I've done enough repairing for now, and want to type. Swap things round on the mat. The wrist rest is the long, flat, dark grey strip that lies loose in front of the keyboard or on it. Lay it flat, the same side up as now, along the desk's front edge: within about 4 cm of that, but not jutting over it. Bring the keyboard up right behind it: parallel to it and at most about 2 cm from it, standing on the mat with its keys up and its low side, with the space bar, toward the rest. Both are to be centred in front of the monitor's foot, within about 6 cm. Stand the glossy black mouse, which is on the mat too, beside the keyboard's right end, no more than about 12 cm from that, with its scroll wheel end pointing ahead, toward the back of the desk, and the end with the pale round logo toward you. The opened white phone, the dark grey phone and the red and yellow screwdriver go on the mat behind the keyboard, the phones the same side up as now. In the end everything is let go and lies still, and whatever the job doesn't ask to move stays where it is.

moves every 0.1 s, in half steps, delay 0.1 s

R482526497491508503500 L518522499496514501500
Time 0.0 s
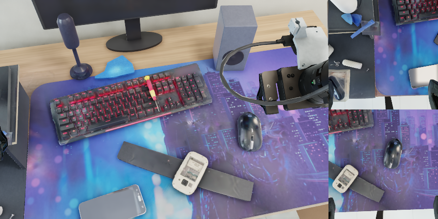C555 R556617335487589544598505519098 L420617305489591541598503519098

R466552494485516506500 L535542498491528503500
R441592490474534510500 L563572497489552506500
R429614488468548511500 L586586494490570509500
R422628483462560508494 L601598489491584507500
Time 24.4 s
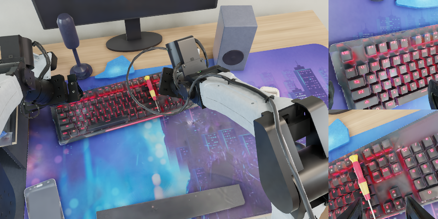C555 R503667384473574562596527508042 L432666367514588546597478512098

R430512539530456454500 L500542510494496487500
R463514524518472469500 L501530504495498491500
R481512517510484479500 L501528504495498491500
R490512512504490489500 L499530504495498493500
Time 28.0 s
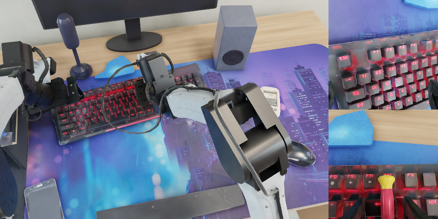C555 R489682395473567569594503535039 L432673369519588544595472515098

R508518491494500497500
R505516493
R503514494
R503514494
R503514496
R503512496
R503512496
R503512496
R503512496
R503512496
R503512496
R503512496
R503504496
R503496496
R503498496496500497494
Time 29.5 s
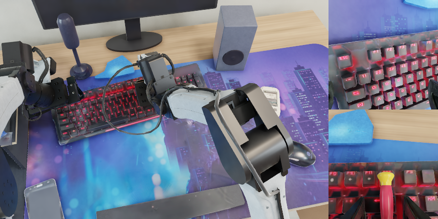C555 R489682394473567569594503535039 L432673369519588544595472515098

R500498500498500500494
R499496504500500500488
R499496504502500500488
R499496506502500500488
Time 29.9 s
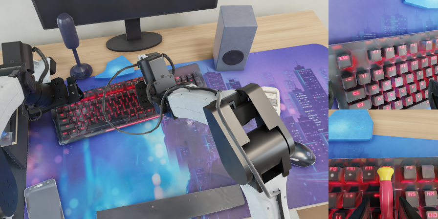C555 R490682393473569567594503535026 L432673369519588544595472515098

R501496506502500500488
R501498506502500498490
R501496506502500498492
R495468517508500501493
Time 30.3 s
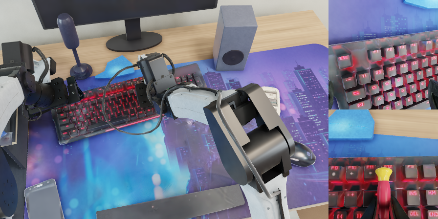C555 R489682393472569567593503535013 L432673369519588544595472515098

R489438529511500504493
R521406534508500503495
R554374540506500503504
R605378550506500503500
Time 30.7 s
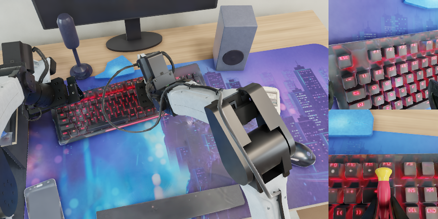C555 R491682391474574562593503536012 L432673369519588544595472515098

R643386567511500504500
R654388575515498505500
R650392570513494504500
R631412567516490503500
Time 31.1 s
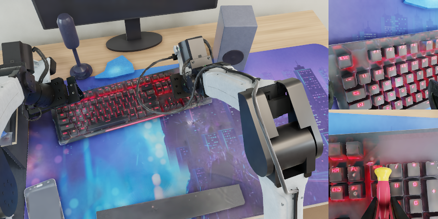C555 R518682394480583553595504530013 L432673369519588544595472515098

R620432571518488501500
R582470565522486502500
R553510558522486502500
R520522546520488501500
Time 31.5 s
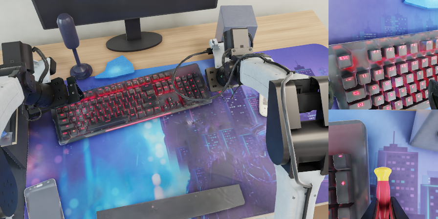C555 R540683399480583551595505530013 L432673369519588544595472515098

R505524529516490501500
R497504530516492501500
R500490535518494501500
R501490529514496500500
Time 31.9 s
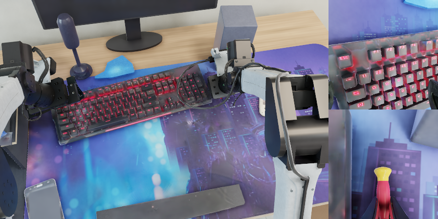C555 R540692401477582552594505533012 L432673369519588544595472515098

R504490523512498500500
R505490521510498500500
R505490519508498499500
R505490519508498499500
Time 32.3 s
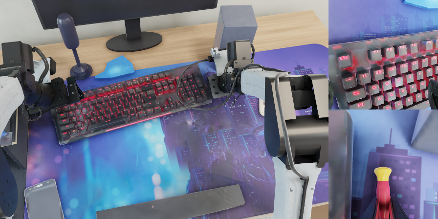C555 R540692402476581554594505534012 L432673369519588544595472515098

R505490519508498499500
R505490517506500499500
R506490513
R506490513
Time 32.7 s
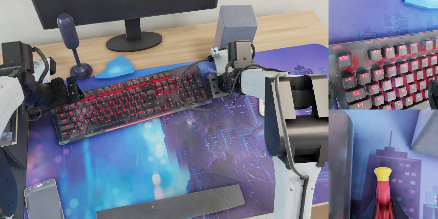C555 R540692403476580555593504535012 L432673369519588544595472515098

R506490513
R504490511
R503490509
R503490507
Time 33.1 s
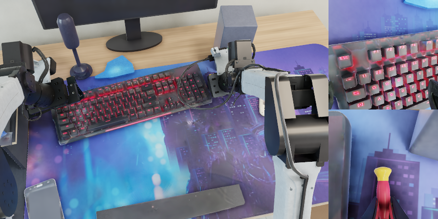C555 R540692403475580555593504535012 L432673369519588544595472515098

R503490507
R503490507
R501490504
R501492504
R501492504
R502492502
R501492504
R502492502
R502492502
R500492502
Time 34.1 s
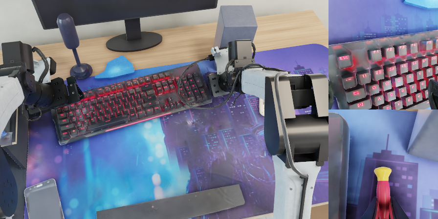C555 R541692404476580556594504535012 L432673369519588544595472515098

R500492502
R498492502
R500492502
R498484502
R498476502
R497476504
R497476504
R497476506504498501522
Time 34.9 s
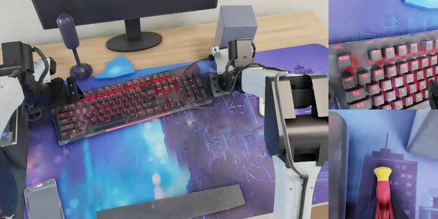C555 R541692403476580555594504535012 L432673369519588544595472515098

R497476504504498501522
R497476506506498501512
R497478504
R495452515510498502500
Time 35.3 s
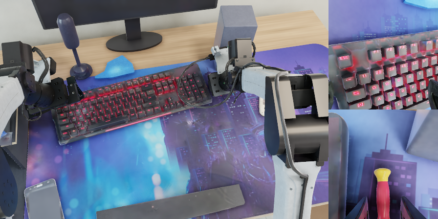C555 R541691403476580555594504535033 L432673369519588544595472515098

R495426528514500502500
R490378525514500502500
R485344516512500502500
R459368503487488514536
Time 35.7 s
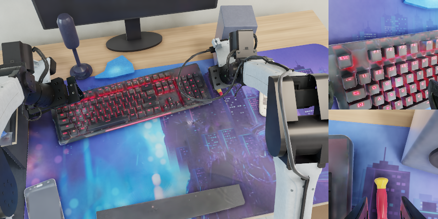C555 R541683405476580555594504535033 L432673369519588544595472515098

R432408496463476528536
R410472493451470538540
R396540490444466543530
R407586488458474533517
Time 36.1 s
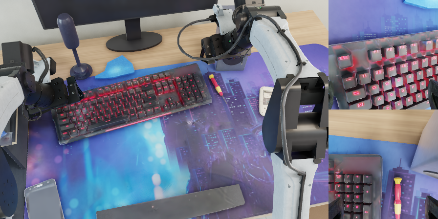C555 R535663404465586537590520539088 L432673369519588544595472515098

R417588496480482523500
R437552491493488515500
R456534486492492511500
R471532479488494508500
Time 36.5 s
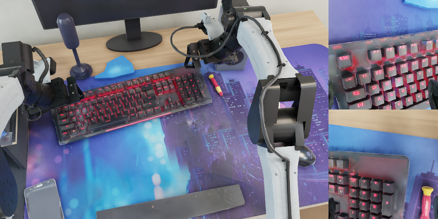C555 R526672405455585526584532543098 L432673369519588544595472515098

R478524484490496509500
R478526484491496507500
R478526484491496507500
R482522487491496505500
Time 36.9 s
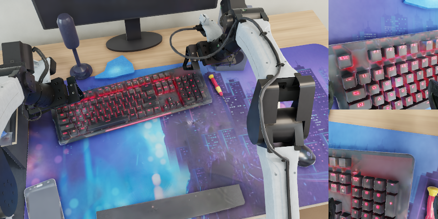C555 R525673404453585524584534543098 L432673369519588544595472515098

R485516491495498503500
R491514494
R497514495
R500504502
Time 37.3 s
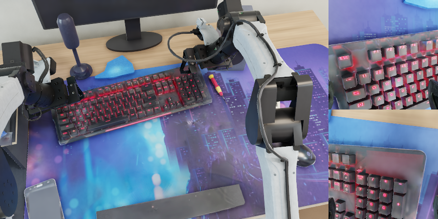C555 R523675403451585521582536544098 L432673369519588544595472515098

hold
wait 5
R501520504 L493512495
R501540504 L486526489
R501554496 L478540486
